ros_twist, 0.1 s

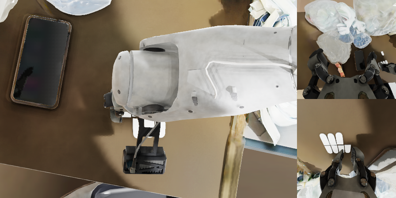R 300 90 21, 0 0 -100, 2 100 0, 24. L 455 342 250, 77 -22 -59, -27 -96 1, 120. Camera 157 214 880, 18 -18 -97, -3 -98 18

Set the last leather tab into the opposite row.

right_twist: {linear: {x: 0.097, y: -0.067, z: 0.040}, angular: {x: -0.01, y: 0.02, z: 0.08}}
right_gripper: {position: 0.025}
left_twist: {linear: {x: 0.000, y: 0.000, z: 0.000}, angular: {x: 0.00, y: 0.00, z: 0.00}}
left_gripper: {position: 0.120}
